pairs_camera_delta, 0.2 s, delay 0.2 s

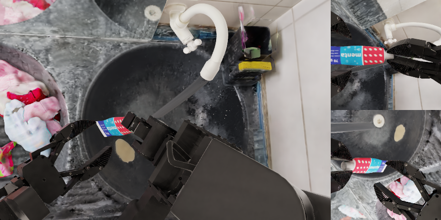R -55 24 536, -42 -22 88, -75 -47 -47, 18. L -138 56 585, 65 -52 55, 48 85 22, 56. Camera 726, 20 -13 -97

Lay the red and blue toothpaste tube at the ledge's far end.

R: position x=+0 y=+0 z=+0 rotation rx=+0.1 ry=+0.0 rz=-0.1 grip=-18 | L: position x=+23 y=-17 z=+16 rotation rx=+0.2 ry=+0.2 rz=+0.1 grip=-1
